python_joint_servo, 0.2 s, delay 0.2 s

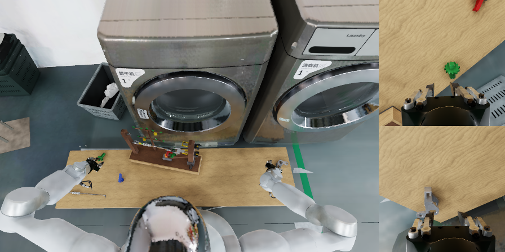R joints -27 21 -48 87 -69 -17 -41, 467 -546 174, 55 -41 -73, 64 76 5, 47. L joints -23 -24 109 -72 110 0 -5, 513 518 188, 53 -6 -85, 56 78 29, 31. Camera 41 -41 1491, 47 1 -88, -3 -100 -2
right.servo_j([-0.479, 0.370, -0.830, 1.519, -1.203, -0.294, -0.723])
right.gripper.move(0.047)
left.servo_j([-0.397, -0.416, 1.908, -1.254, 1.921, 0.007, -0.085])
left.gripper.move(0.031)

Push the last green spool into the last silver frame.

right.servo_j([-0.501, 0.382, -0.846, 1.492, -1.235, -0.344, -0.727])
right.gripper.move(0.048)
left.servo_j([-0.338, -0.437, 1.895, -1.182, 1.873, 0.053, -0.085])
left.gripper.move(0.030)
